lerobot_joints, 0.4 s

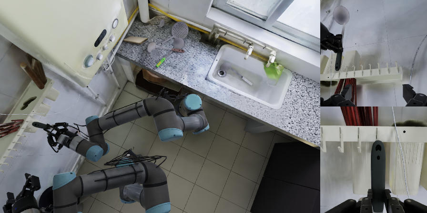R joints 153 -57 71 -181 -133 -172, 413 409 676, 93 33 -15, 34 -94 1, 23. L joints 144 -116 78 -95 -128 33, 223 561 893, 82 7 -57, -9 100 0, 88. Camera -74 72 1764, 15 -14 -98, -70 -72 0
{"right_j1.pos": 153.4, "right_j2.pos": -57.4, "right_j3.pos": 70.8, "right_j4.pos": -181.4, "right_j5.pos": -132.8, "right_j6.pos": -171.8, "right_grip.pos": 26, "left_j1.pos": 143.8, "left_j2.pos": -116.0, "left_j3.pos": 77.6, "left_j4.pos": -94.7, "left_j5.pos": -127.8, "left_j6.pos": 33.4, "left_grip.pos": 100}

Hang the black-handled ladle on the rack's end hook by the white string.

{"right_j1.pos": 152.3, "right_j2.pos": -52.3, "right_j3.pos": 68.6, "right_j4.pos": -193.7, "right_j5.pos": -132.3, "right_j6.pos": -178.2, "right_grip.pos": 0, "left_j1.pos": 143.8, "left_j2.pos": -116.0, "left_j3.pos": 77.6, "left_j4.pos": -94.7, "left_j5.pos": -127.8, "left_j6.pos": 33.4, "left_grip.pos": 100}
